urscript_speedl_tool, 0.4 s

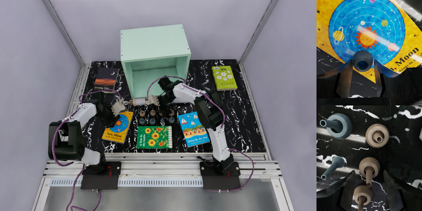R 1 930 505, -50 86 -12, -21 1 98, 48. L -298 914 419, 33 93 17, 50 -1 -87, 36. Camera 957, -2 86 51, 100 2 0

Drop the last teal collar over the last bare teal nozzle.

speedl(in_tool([0.067, -0.011, -0.145, -0.08, -0.01, 0.14]), a=5) # right
rq_move(113) # right
speedl(in_tool([0.034, 0.001, -0.080, 0.00, 0.00, 0.00]), a=5) # left
rq_move(184) # left
